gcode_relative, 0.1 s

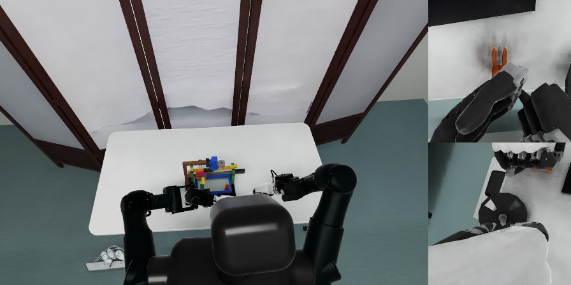R 308 -165 83, -51 29 -81, 85 34 -41, 19, tips -18 142 184, -14 179 188, -25 143 149, -46 148 144, -68 151 138. L 285 -41 19, -27 -2 -96, -8 -100 4, 14, tips 45 121 189, 46 178 194, 49 130 149, 69 134 140, 89 138 129. Camera -104 41 1182, 57 -2 -82, -4 -100 -1

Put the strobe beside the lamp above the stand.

T1 G91 G1 X-0.8 Y0.4 Z-2.5 A0.0 B0.0 C0.0 S25.1
T2 G91 G1 X0.0 Y0.0 Z0.0 A0.0 B0.0 C0.0 S0.0
